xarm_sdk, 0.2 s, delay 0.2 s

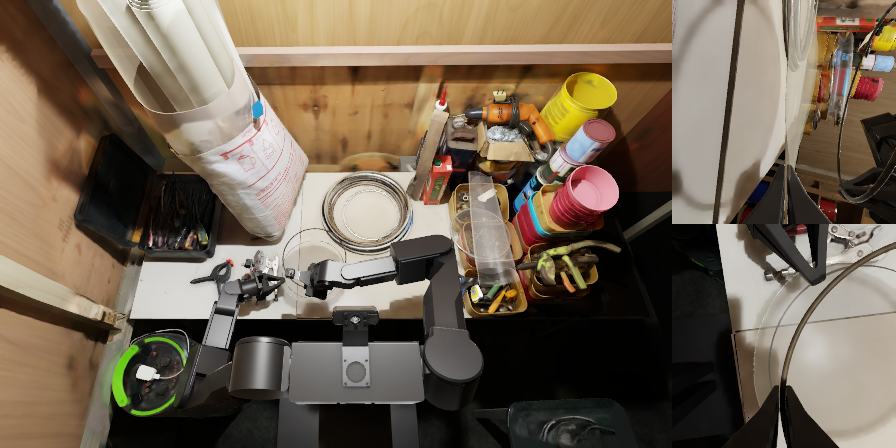R 289 126 133, 7 38 -92, 99 -14 1, 5. L 335 226 69, 33 -91 -25, 14 -21 97, 1. Camera -99 32 1330, 46 1 -89, 0 -100 -1
right.set_servo_cartesian([289.1, 125.5, 133.3, 179.1, -22.5, 82.0])
right.set_gripper_position(39)
left.set_servo_cartesian([334.9, 225.7, 69.2, 104.5, 3.2, 20.7])
left.set_gripper_position(11)

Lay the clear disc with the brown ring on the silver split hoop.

right.set_servo_cartesian([287.3, 134.3, 123.1, 179.4, -22.0, 81.4])
right.set_gripper_position(0)
left.set_servo_cartesian([346.2, 242.7, 74.1, 104.1, 2.2, 16.3])
left.set_gripper_position(0)
